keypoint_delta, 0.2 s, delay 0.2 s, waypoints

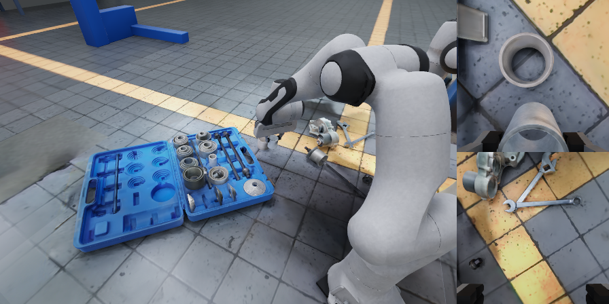R 746 447 829, -1 100 -1, 88 1 47, 78. L 210 660 851, 0 100 0, 95 0 31, 46. Camera 759, 0 66 75, 100 0 0

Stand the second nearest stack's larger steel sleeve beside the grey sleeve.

L501523501493500498506500500
